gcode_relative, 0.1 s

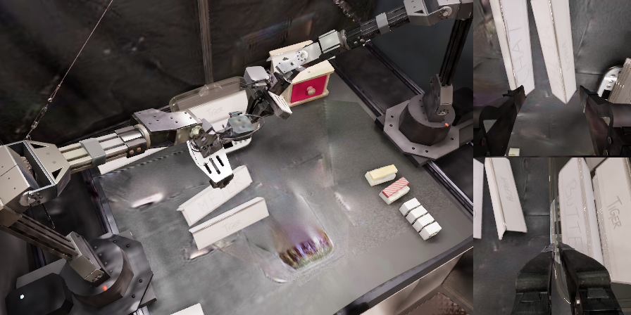R 198 -8 117, 3 71 -71, 100 -5 -1, 3. L 77 145 140, 2 -20 -98, 100 1 2, 63. Camera -388 331 928, 50 -26 -82, -46 -89 0

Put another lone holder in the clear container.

T1 G91 G1 X0.0 Y0.0 Z0.0 A0.0 B0.0 C0.0 S0.0
T2 G91 G1 X-6.6 Y0.0 Z-2.9 A-0.1 B0.1 C-0.4 S64.2
